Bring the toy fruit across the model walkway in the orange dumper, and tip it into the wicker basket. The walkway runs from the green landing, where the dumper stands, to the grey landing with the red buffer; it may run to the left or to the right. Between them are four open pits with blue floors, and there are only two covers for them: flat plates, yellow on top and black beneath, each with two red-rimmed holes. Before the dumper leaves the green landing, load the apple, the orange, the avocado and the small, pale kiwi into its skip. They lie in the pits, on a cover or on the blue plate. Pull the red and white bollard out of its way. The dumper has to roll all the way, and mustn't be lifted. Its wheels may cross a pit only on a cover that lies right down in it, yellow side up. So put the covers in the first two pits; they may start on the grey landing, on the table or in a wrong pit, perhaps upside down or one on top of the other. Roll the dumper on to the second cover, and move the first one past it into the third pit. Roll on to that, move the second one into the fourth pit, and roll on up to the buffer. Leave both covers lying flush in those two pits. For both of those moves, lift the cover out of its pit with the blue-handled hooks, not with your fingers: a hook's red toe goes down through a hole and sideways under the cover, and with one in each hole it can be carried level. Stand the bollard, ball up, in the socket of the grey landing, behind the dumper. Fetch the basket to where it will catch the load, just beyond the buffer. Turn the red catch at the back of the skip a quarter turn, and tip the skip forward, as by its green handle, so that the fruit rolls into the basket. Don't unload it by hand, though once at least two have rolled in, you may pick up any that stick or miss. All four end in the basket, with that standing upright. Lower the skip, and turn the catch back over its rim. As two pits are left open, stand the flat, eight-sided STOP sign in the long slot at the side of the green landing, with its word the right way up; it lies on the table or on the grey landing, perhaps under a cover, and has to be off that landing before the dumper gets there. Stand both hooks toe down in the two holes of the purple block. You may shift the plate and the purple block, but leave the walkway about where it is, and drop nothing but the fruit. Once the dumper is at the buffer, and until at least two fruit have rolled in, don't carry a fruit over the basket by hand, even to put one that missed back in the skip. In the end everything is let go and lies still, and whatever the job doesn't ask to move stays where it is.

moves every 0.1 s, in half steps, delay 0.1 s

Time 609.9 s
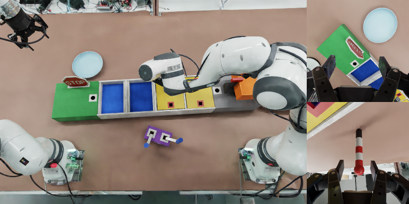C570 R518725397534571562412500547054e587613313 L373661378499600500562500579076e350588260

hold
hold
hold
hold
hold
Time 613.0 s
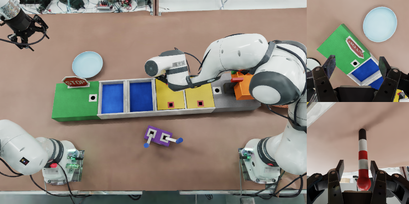C570 R524733404534572560413500549054e588616317 L373661378499600501563500578076e350588259

R486506522506498498500
R488502520506498498500
R488500520506498498500
R488500520506498498500
R488500520506498498500
R488502520506498498500
R488502518506498498500
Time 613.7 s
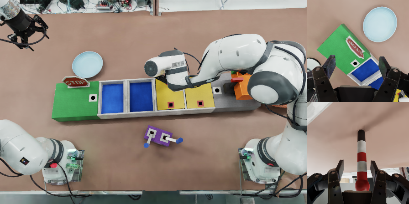C570 R523733405534572561412500548054e588617318 L373661378499600501563500578076e350588259

R490502516
R492502512
R492502512
R492500512
R492500512
R492500512
R494502510
R494502510
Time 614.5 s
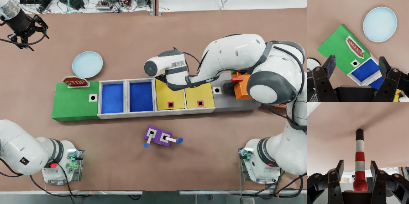C570 R523733405533572561412500548054e587618318 L373661378499600501563500578076e350588259

R494502508
R494502508
R494500508
R496500506
R498500504
